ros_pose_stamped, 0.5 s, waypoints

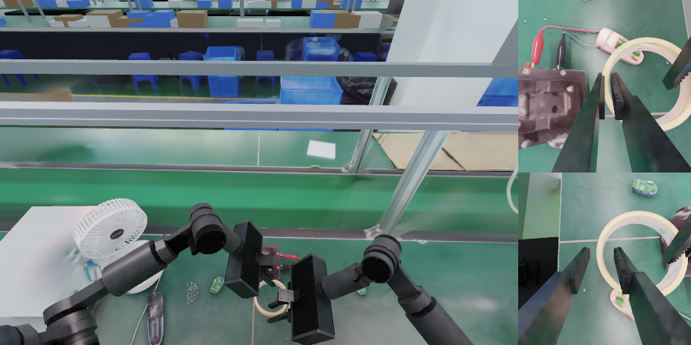R 378 -33 78, 5 57 -82, 100 -8 1, 27. L 458 -34 78, -3 -49 -87, -100 8 -1, 7. Base. Camera 144 0 742, 76 0 -65, 0 -100 0
right_pose: {position: {x: 0.3784, y: -0.0334, z: 0.0783}, orientation: {x: -0.702, y: -0.647, z: -0.222, w: 0.199}}
right_gripper: {position: 0.0266}
left_pose: {position: {x: 0.4576, y: -0.0338, z: 0.0780}, orientation: {x: 0.656, y: -0.711, z: 0.174, w: 0.183}}
left_gripper: {position: 0.0065}
base: {forward: 0.0000, left: 0.0000, turn_left: 0.000}

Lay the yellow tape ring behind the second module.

right_pose: {position: {x: 0.3764, y: -0.0327, z: 0.0764}, orientation: {x: -0.698, y: -0.652, z: -0.220, w: 0.200}}
right_gripper: {position: 0.0000}
left_pose: {position: {x: 0.4562, y: -0.0338, z: 0.0771}, orientation: {x: 0.655, y: -0.712, z: 0.175, w: 0.183}}
left_gripper: {position: 0.0000}
base: {forward: 0.0000, left: 0.0000, turn_left: -0.001}
